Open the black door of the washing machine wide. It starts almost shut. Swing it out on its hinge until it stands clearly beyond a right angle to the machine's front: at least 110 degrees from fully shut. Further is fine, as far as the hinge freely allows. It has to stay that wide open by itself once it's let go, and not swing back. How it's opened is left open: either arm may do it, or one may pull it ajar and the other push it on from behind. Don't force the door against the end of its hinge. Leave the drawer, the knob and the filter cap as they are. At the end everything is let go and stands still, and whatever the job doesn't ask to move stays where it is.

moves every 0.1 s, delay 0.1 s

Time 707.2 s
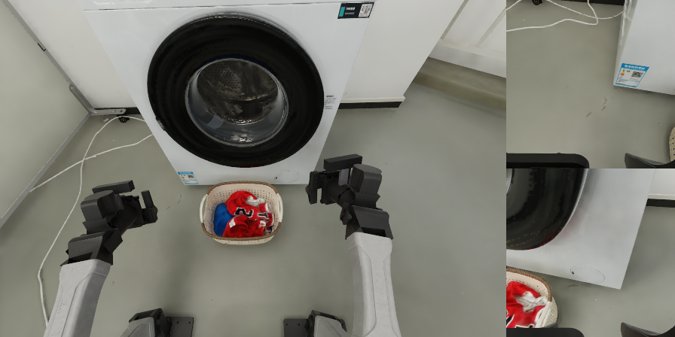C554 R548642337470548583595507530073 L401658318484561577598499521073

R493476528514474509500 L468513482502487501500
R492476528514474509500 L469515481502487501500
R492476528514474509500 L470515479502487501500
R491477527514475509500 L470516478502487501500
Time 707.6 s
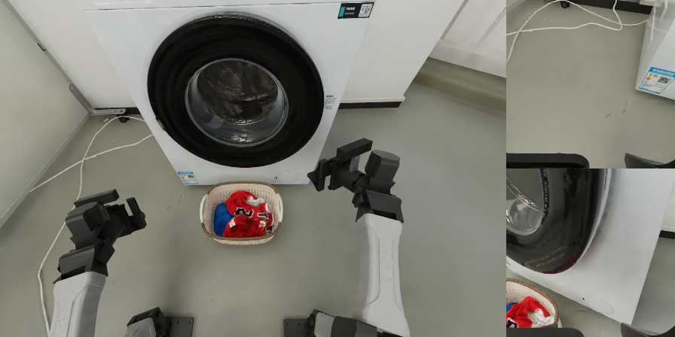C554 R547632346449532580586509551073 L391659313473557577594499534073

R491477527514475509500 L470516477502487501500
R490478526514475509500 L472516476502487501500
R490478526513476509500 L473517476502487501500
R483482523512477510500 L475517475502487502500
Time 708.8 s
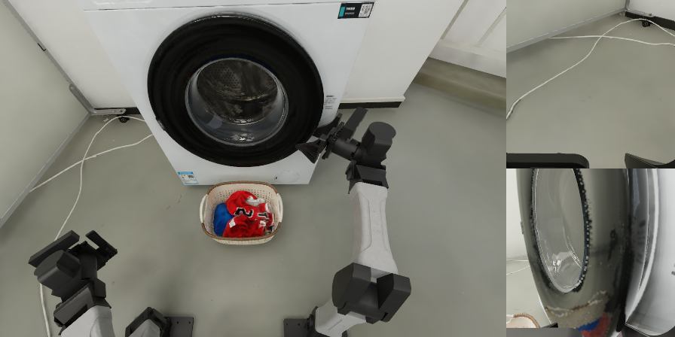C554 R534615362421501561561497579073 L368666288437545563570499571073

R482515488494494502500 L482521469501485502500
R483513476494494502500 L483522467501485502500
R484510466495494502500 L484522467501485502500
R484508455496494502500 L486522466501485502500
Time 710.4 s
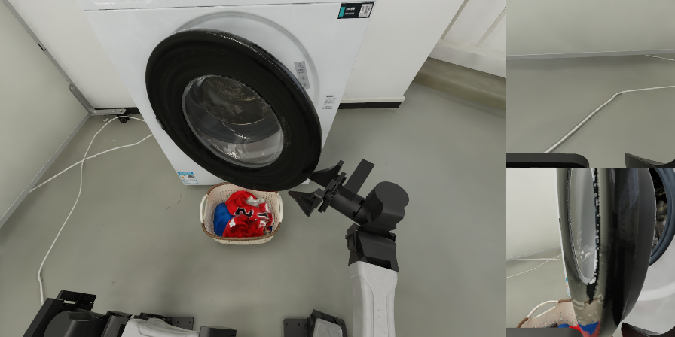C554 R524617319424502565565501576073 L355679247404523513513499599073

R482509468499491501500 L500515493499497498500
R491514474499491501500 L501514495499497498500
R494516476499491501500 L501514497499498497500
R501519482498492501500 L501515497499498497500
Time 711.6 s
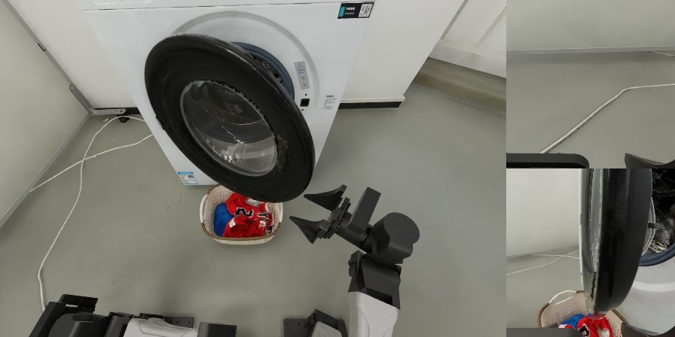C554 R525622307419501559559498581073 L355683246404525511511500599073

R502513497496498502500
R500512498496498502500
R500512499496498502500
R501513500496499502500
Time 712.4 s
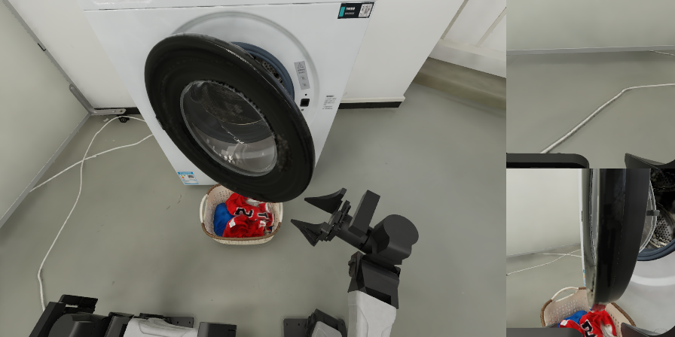C554 R526625306419501558558500581073 L355683246404525510511500599073

hold
hold
hold
R501501501
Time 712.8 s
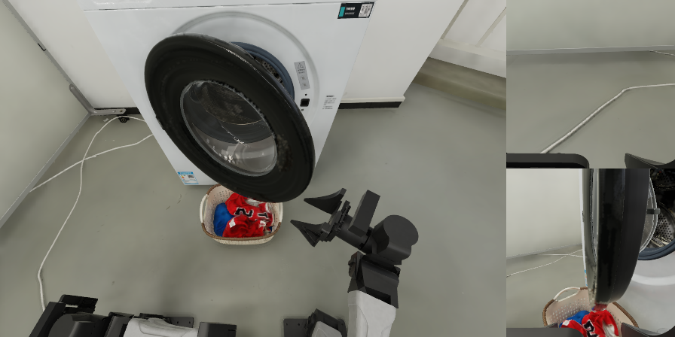C554 R525625306418501557557501582073 L355683246404525510511500599073

R501502501
R501502501
hold
hold
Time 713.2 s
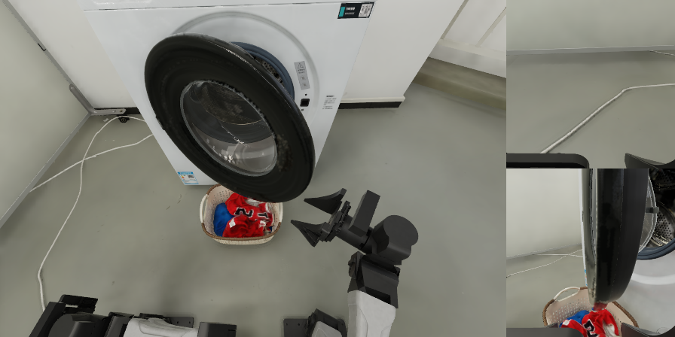C554 R525625306418501558558502582073 L355683246404525510511500599073

hold
R502506514500499500500
R504511528500497500500
R505515536500495500500
R505516540501495500500
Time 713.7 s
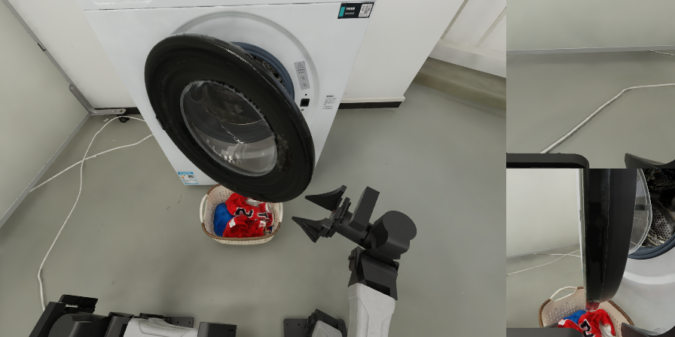C554 R528629312417501556556504582073 L355683246404525510511500599073

R504512540503495499500
R502504536507495498500
R502499539508496498500
R503494541508496498500
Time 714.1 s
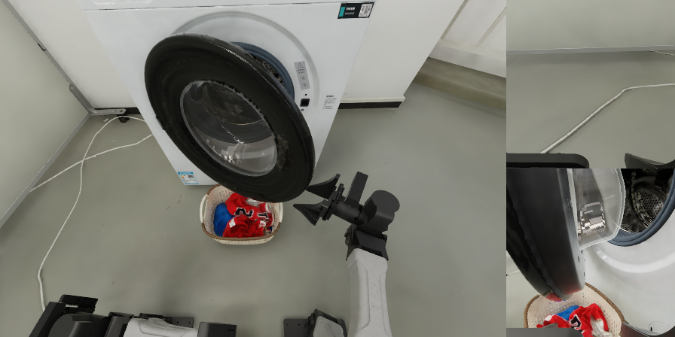C554 R531638325416502553553510584073 L355683246404525510511500599073

R503490542509496498500
R491487540510493499500
R478487537509490500500
R470486531508489500500
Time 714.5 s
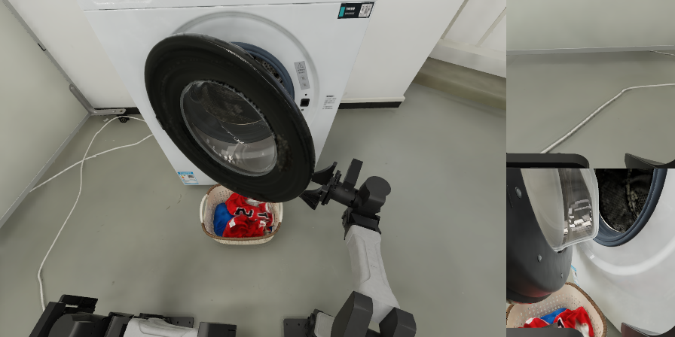C554 R531641338413499549549508587073 L355683246404525510511500599073

R465483524508491500500
R463482518508493501500
R464483509507494502500
R466486504506496503500
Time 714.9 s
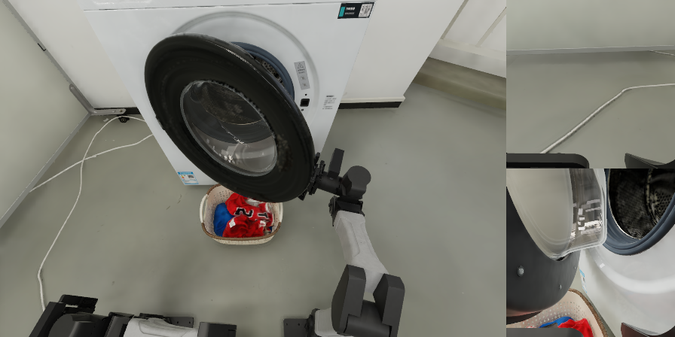C554 R520640343407497538538505593073 L355683246404525510511500599073

R474487496505498503500
R478489490504499502500
R477493479503498503500
R474490468503497503500
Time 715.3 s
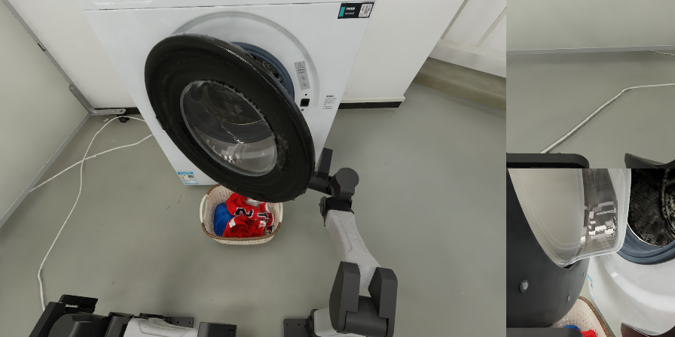C554 R513641341406495535535506594073 L355683246404525510511500599073

R474484466506497503500
R469481462507495502500
R466481461507494503500
R466482461506495503500
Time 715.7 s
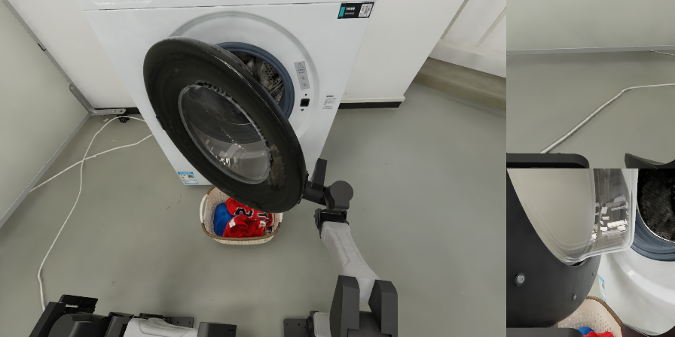C554 R508641332405493532531506595073 L355683246404525510511500599073

R464482462506496504500
R463482464505497505500
R464482466505499505500
R464483470504500506500
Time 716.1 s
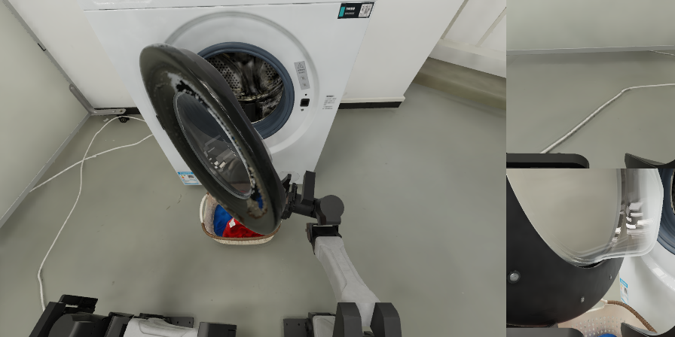C554 R497641319403491524523506597073 L355683246404525510511500599073

R464483472503501506500
R465483475502502506500
R464484477501504506500
R464484479501505506500
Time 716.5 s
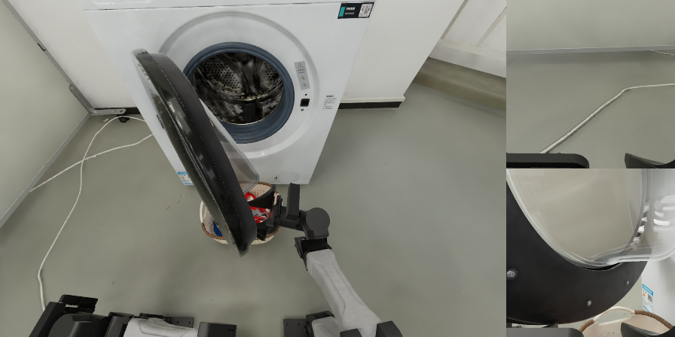C554 R486641309402488518518508598073 L355683246404525510511500599073

R464484481501506506500
R464484483501506505500
R463485485501507505500
R464485487501507505500
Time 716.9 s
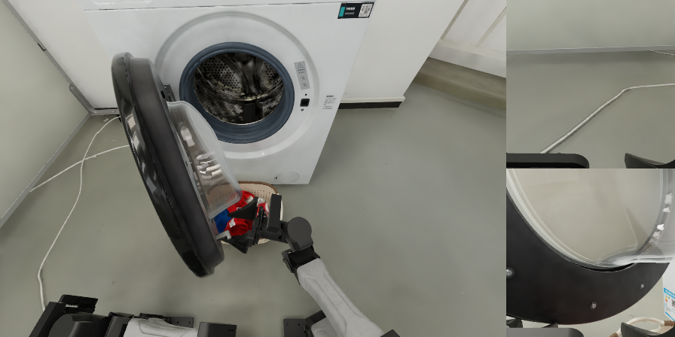C554 R471641299402487516515512598073 L355683246404525510511500599073

R463485489501508506500
R463486490501509506500
R462486491501508506500
R459486493501508506500
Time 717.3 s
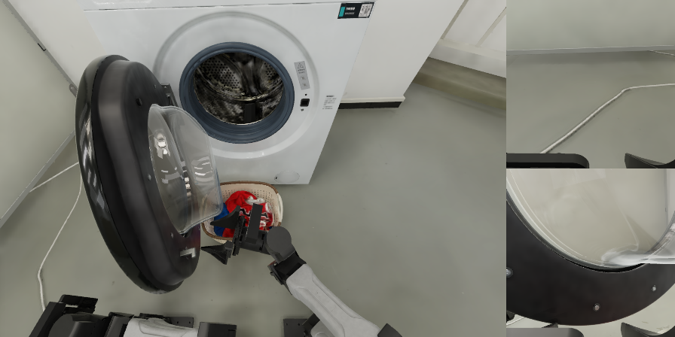C554 R459642293403485519517515597073 L355683246404525510511500599073

R457487497501508506500
R457485501501509506500
R457481504503510506500
R457477505504511507500
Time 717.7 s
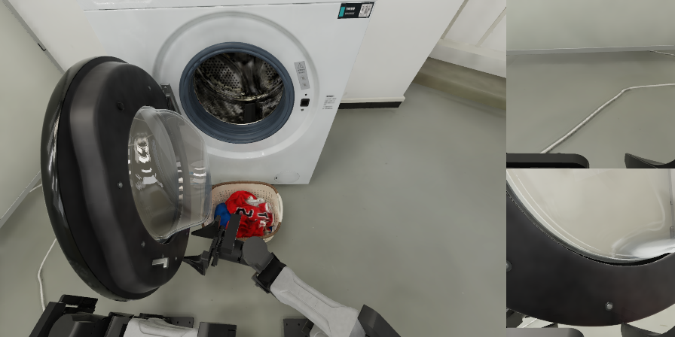C554 R445645288403486521518520596073 L355683246404525510511500599073

R456475506505512508500
R455475508505513507500
R456476511506514507500
R457476513506514506500
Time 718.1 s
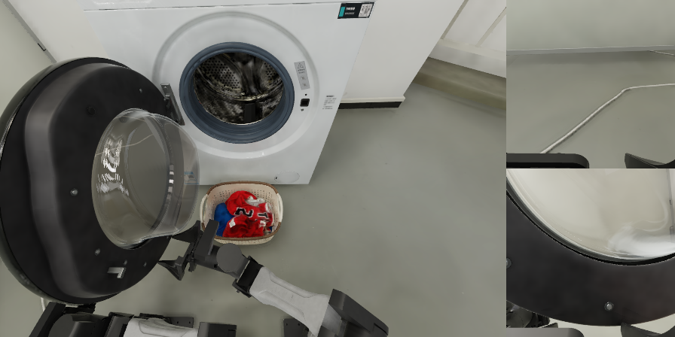C554 R432645287404485525521521595073 L355683246404525510511500599073

R457476515506515506500
R457477517506515506500
R458478517506515505500
R459478520506516505500
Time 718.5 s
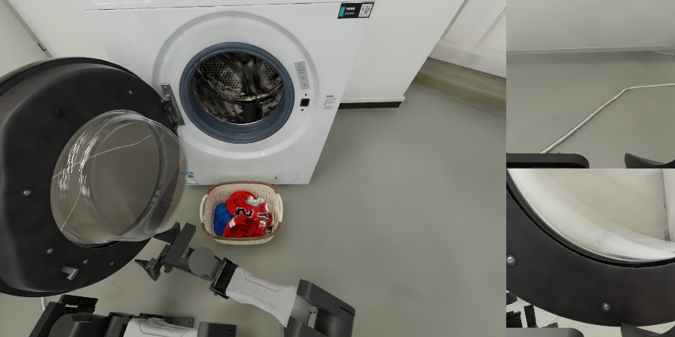C554 R417645288407483531528520594073 L355683246404525510511500599073

R459478521505516504500
R460480521504516504500
R467480520504515503500
R473482519504513502500
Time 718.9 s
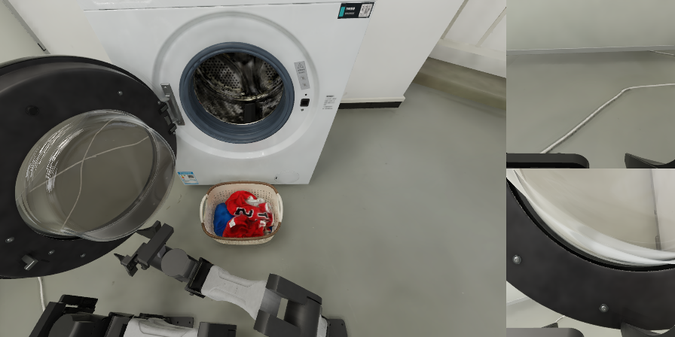C554 R403644292411480540537519591073 L355683246404525510511500599073

R494487508503510500500
R510495498502507498500
R513499494501505497500
R518495489502503498500
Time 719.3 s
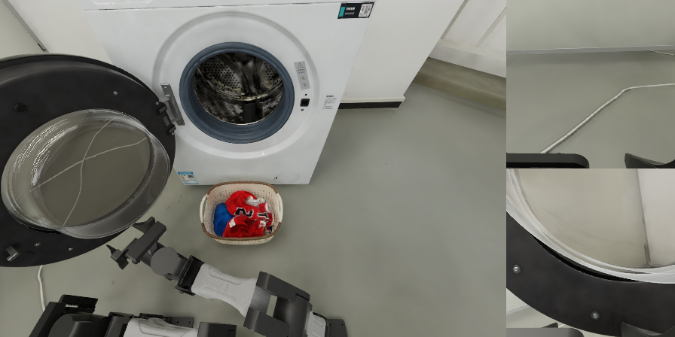C554 R400643296414479547544518588073 L355683246404525510511500599073

R520483487503502501500
R522476486503502503500
R520473487504502504500
R516474488504502504500
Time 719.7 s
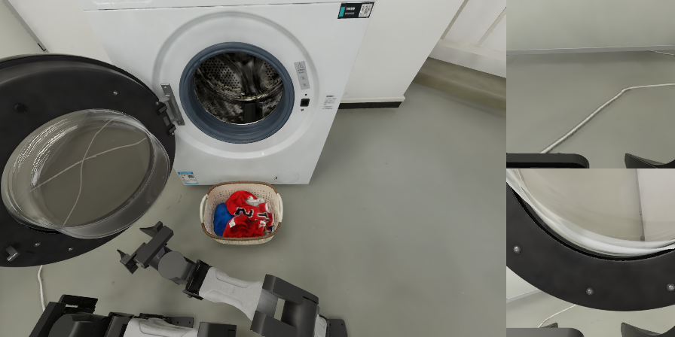C554 R406645294414482547545517588073 L355683246404525510511500599073

R514477489504502503500
R513480490503502503500
R513480490503502503500
R514480490503502503500
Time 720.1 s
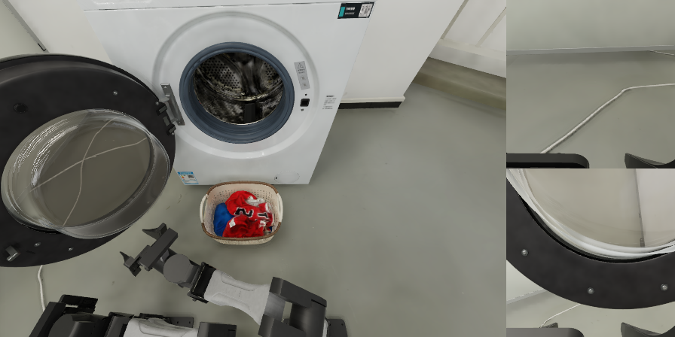C554 R409645293414482547545517588073 L355683246404525510511500599073

R512478491503502503500
R509478492503502504500
R506478493503502504500
R505481493503502503500
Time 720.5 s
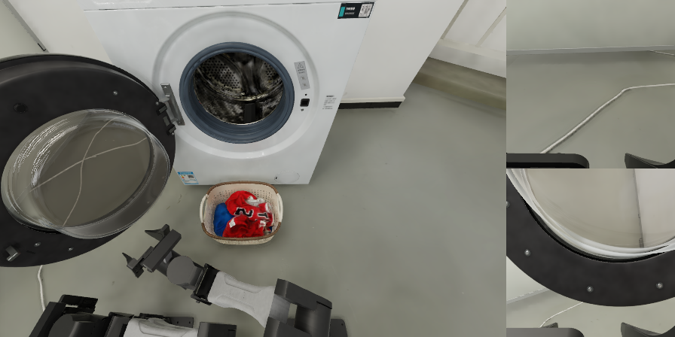C554 R411644292414481548545517588073 L355683246404525510511500599073

R505482493503502502500
R505482493503502502500
R505484495503501502500
R503490498
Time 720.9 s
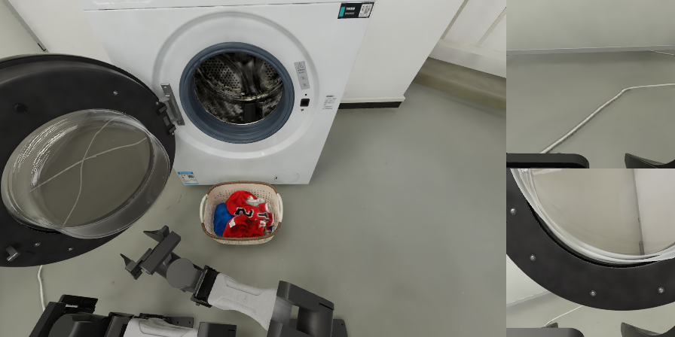C554 R411640290415478548545517588073 L355683246404525510511500599073

R502498501
R500503501
R499504501
R499503501
